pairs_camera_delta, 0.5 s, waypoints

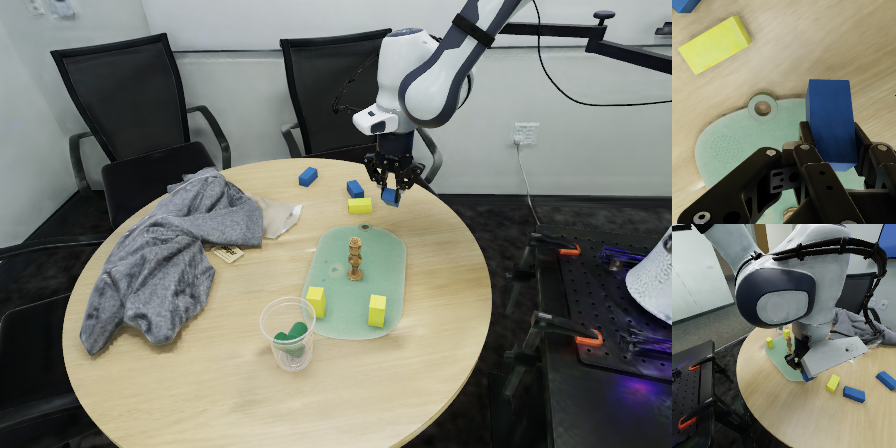R 125 -67 922, 1 80 60, 90 25 -35, 30. Camera 651, -3 -77 -64

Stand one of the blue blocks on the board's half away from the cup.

position x=-37 y=+22 z=-17 rotation rx=-23.4 ry=-11.9 rz=+1.9 grip=-30
